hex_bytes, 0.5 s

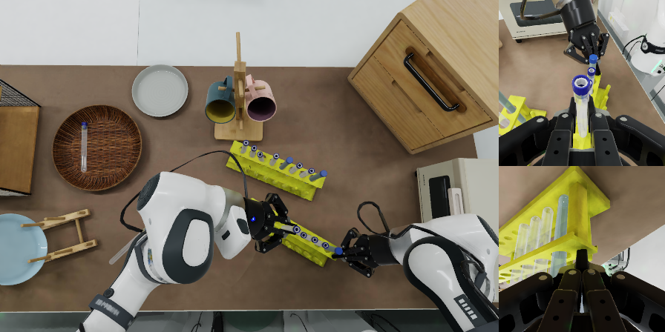R 261 793 -120, -62 75 -23, 34 -1 -94, 0. L 112 667 -39, 77 60 -21, -24 -3 -97, 15. Camera 897, 2 99 16, 100 -2 0

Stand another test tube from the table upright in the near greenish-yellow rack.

800800800800800800FFD77B7F686B7F580681BFFB
